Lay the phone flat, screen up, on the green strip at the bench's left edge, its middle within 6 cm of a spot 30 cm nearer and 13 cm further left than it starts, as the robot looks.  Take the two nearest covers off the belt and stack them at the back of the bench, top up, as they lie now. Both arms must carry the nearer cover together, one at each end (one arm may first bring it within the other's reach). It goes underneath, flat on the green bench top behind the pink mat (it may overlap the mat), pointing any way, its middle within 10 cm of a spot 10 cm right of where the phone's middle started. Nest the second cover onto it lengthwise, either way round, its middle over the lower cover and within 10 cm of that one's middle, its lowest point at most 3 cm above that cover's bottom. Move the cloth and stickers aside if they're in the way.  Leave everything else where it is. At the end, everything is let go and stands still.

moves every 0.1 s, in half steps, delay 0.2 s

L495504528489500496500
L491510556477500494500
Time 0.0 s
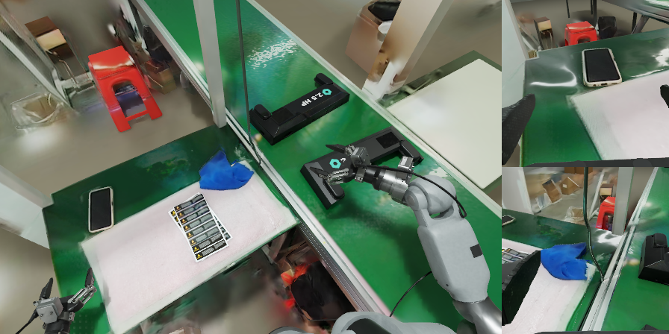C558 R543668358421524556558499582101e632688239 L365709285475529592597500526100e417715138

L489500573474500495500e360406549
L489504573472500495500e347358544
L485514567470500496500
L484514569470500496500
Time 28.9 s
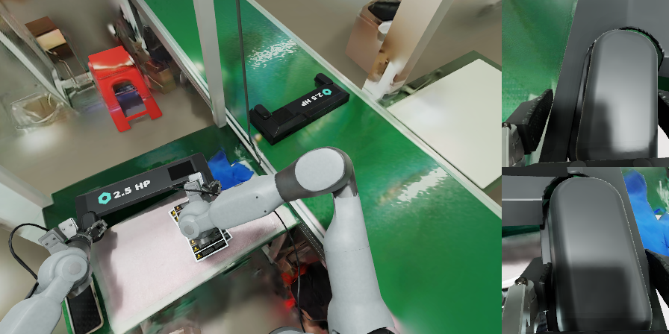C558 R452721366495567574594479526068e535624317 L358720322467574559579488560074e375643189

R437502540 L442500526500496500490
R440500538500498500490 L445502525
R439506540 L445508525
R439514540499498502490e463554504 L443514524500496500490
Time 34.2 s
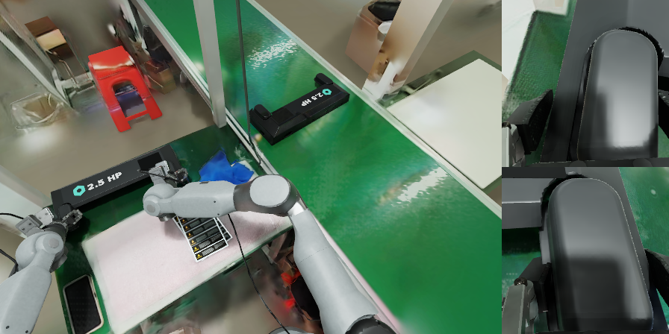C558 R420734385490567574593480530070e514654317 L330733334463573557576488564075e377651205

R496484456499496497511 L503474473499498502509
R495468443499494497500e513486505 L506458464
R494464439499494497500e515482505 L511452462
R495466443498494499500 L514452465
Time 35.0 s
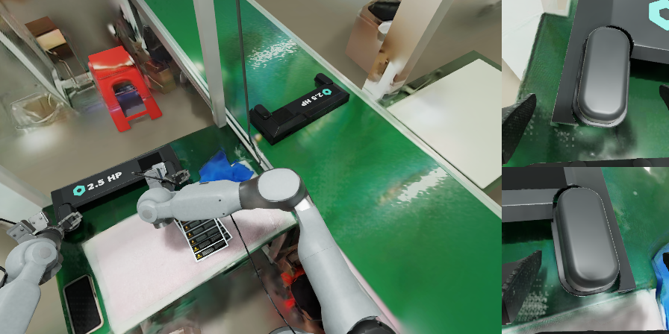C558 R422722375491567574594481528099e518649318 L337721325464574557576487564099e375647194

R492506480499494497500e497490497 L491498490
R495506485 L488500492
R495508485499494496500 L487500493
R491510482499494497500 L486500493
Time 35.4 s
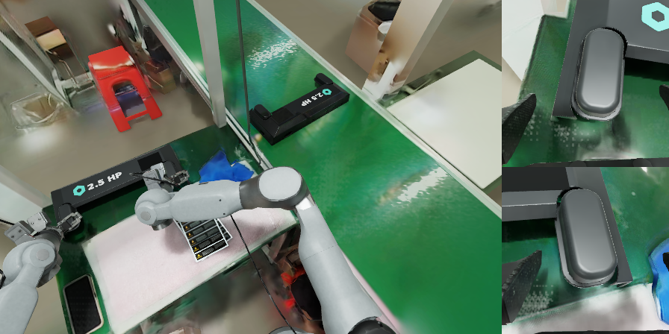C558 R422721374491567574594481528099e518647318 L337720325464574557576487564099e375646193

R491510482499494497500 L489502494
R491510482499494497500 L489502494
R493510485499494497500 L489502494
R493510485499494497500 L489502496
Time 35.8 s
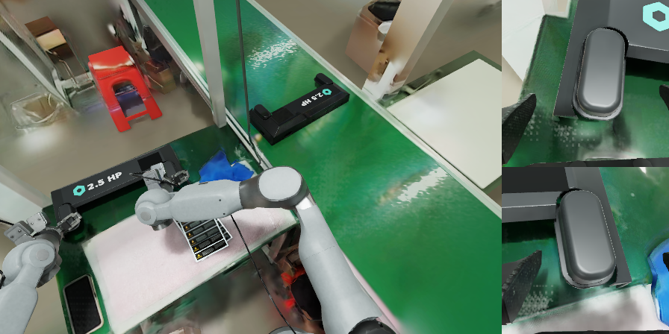C558 R422721373491567574594482529099e518647318 L337720324464574557576488564099e375646192

R493510485499494497500 L489502496
R495510485498494495500 L491502495
R495510485498494495500 L493502495
R495506490 L493502495
R495506490 L494502498
R495506490 L494502498
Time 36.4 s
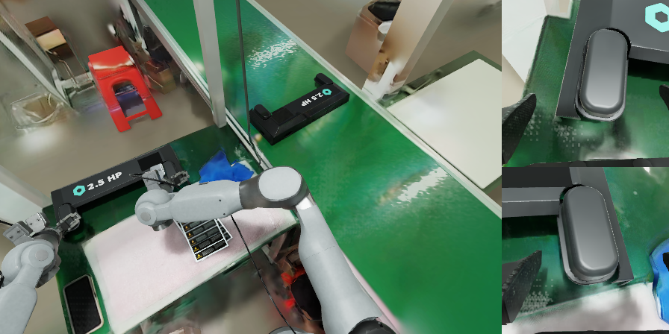C558 R422721373491567574593481530099e518647318 L337720324464574557576488564099e375646192

R495506490 L496502499
R495506490 L496500499
R495506490 L496500499
R496504492
R498502495
R499502497
hold
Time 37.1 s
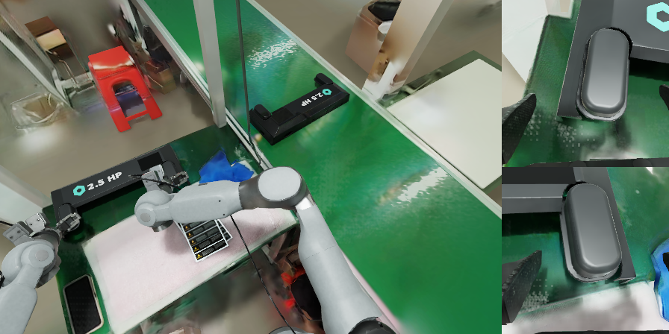C558 R422722372490567573593480531099e519646318 L336720324463574557576488564099e375646190

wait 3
R529496497501500503500 L501490473509510505500
R556490496503498503500 L505478444517520512500
R555490500 L506488441513516507500
R554488496504496501500 L518488449513518507500
R561488494503494503500e564462510 L518476447519522511500
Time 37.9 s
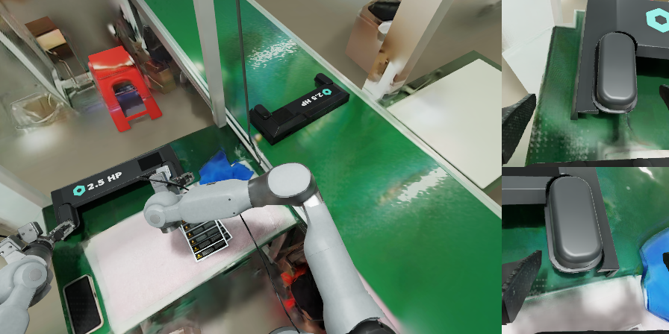C558 R429721371489567574593481531099e526644320 L335717316464567565581488557099e375647178

R558490499e554458504 L507488445514516507500
R554486498504496501500 L513490445513516507500
R561486496504496501500 L517476445518522510500
R556492498 L507486445514516507500
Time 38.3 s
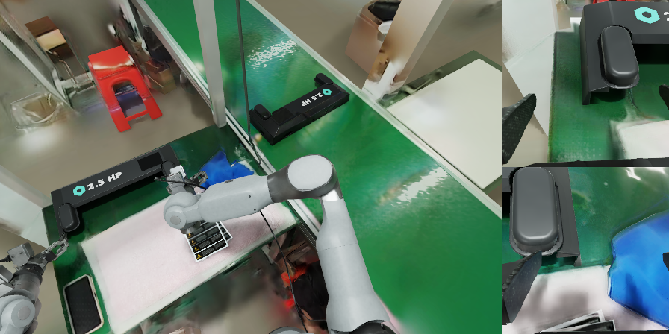C558 R439719370485565575592482534099e538639322 L337712307470556577590489543099e377650161

R553490495501496503500 L507486445514516507500
R563486496503496503500e565468495 L513476443519522511500
R557490501e553466493 L505488444514514507500
R553488495504496501500 L507490445513516507500
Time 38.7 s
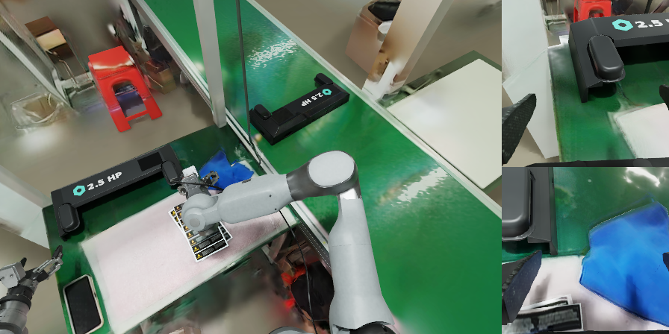C558 R452717370483564575592483536099e549636322 L338707296478543587596492528099e382653147

R563488496503494503500 L514480441518522510500
R558492499 L498488444514514509500
R553490495502498501500 L496496456509510505500
R561486496503496503500e572488483 L504490463511512506500
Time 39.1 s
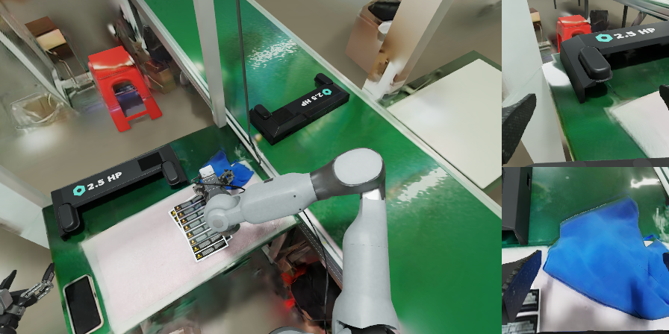C558 R463716370480562576591483538099e563633320 L339704285486533593599496516099e388656136

R573490496503496503500e584490477 L498490457511510506500
R572488495503496503500 L496500469505506504500
R572488493503496503500 L497502484
R572486495503496503500 L501500492502502501500
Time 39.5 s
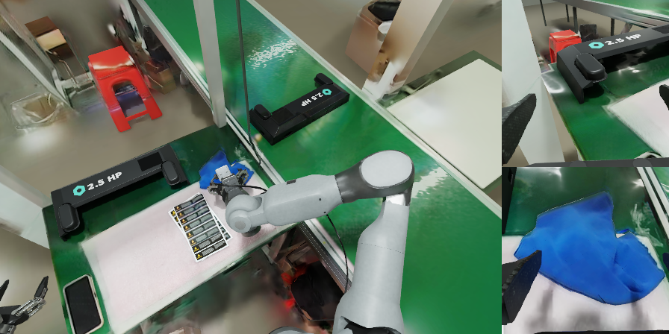C558 R475713369477560576590484540099e578632316 L340701279492526596600499509099e391657131

R571490502503496503500 L502500494
R571490508503496503500 L499504497
R571492510 L499504497
R567490521503498503500
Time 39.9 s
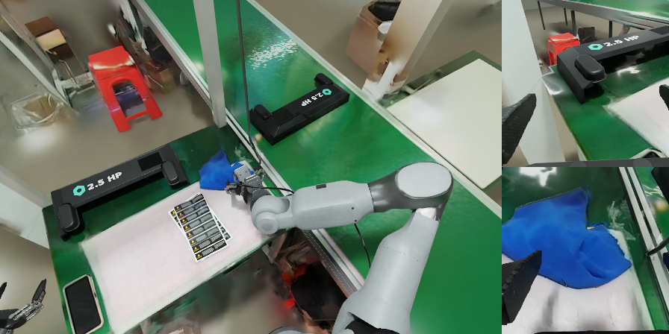C558 R490711370473558577589484543099e596636309 L340701278493525597600500508099e391657131

R565490531505496504500
R568494536503498503500
R565494538503498503500
R566492542503498503500
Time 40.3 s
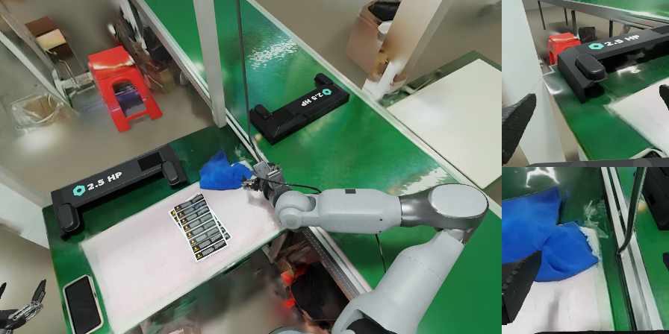C558 R502710374469556577587485546099e612644298 L340701278493525597600500508099e391657131

R568494543503500503500
R567492545502500505500
R566492547502498505500
R566492547
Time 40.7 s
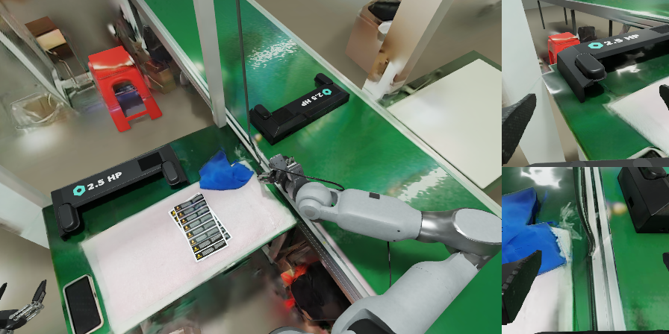C558 R514709381466554577586485549099e622654287 L340702278493525597600500508099e391657131

R554494559505500504500
R539496571505498504500
R534502571503500503500
R517508572502500501500
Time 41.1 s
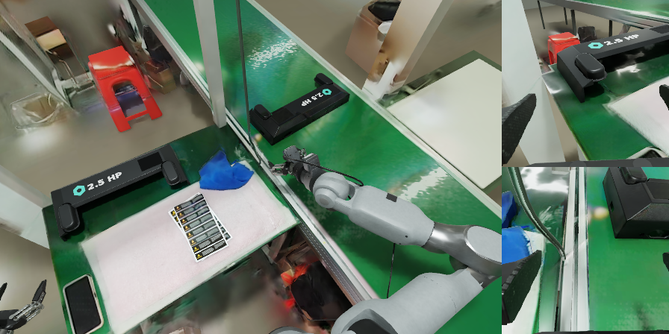C558 R523708391462551577585487551099e626659282 L340702278493525597600499508099e391657131

R500512574502498501500
R495514575
R500516574502500501500
R497516575504500501500
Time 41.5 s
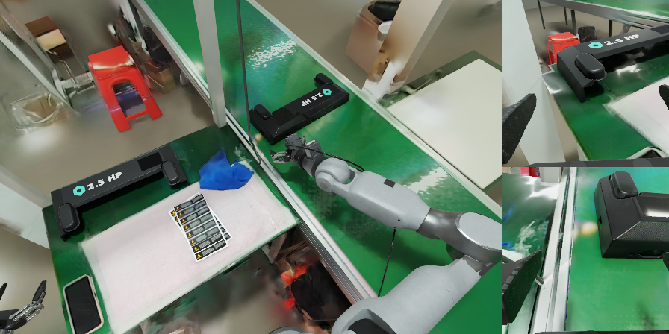C558 R522709405459549577584488552099e621653289 L340702278493525597600499508099e391657131

R497516575503500499500
R495518575503498499500
R496514577
R501516577502500501500
